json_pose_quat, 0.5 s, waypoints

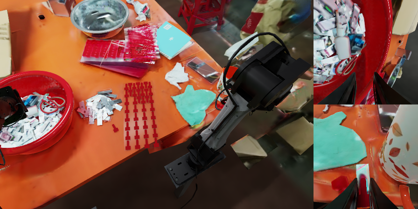R 147 -484 15, 69 15 -71, 18 -98 -3, 19. L 423 211 160, 72 -5 -70, 70 -3 72, 29. Camera -117 -1 706, 47 -27 -84, -49 -87 1
{"right": {"position": [0.147, -0.484, 0.015], "rotation": [0.050, -0.921, -0.077, -0.378], "gripper": 0.019}, "left": {"position": [0.423, 0.211, 0.160], "rotation": [0.289, 0.667, 0.635, 0.262], "gripper": 0.029}}

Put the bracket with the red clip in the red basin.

{"right": {"position": [0.146, -0.419, 0.105], "rotation": [0.090, -0.894, -0.123, -0.421], "gripper": 0.000}, "left": {"position": [0.391, 0.146, 0.177], "rotation": [0.350, 0.810, 0.425, 0.202]}}
